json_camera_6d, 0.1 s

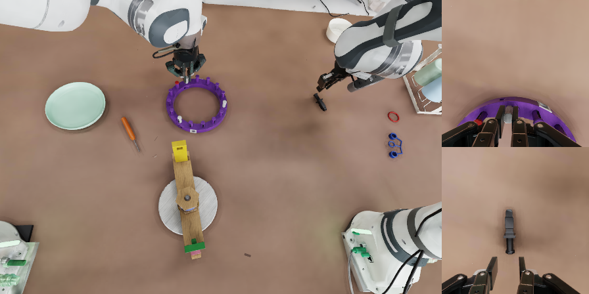R 375 -220 831, -15 30 94, -90 36 -25, 32. L -121 -246 810, -11 37 92, 91 -34 25, 14. Camera 706, 10 -39 -92
{"right": {"position": [0.375, -0.220, 0.831], "rotation": [0.417, 0.882, -0.218, -0.897, 0.362, -0.254], "gripper": 0.032}, "left": {"position": [-0.121, -0.246, 0.810], "rotation": [-0.405, -0.864, 0.297, 0.907, -0.340, 0.248], "gripper": 0.014}}

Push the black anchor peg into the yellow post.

{"right": {"position": [0.375, -0.220, 0.831], "rotation": [0.417, 0.882, -0.218, -0.897, 0.361, -0.254], "gripper": 0.031}, "left": {"position": [-0.121, -0.248, 0.801], "rotation": [-0.407, -0.863, 0.300, 0.907, -0.341, 0.248], "gripper": 0.000}}
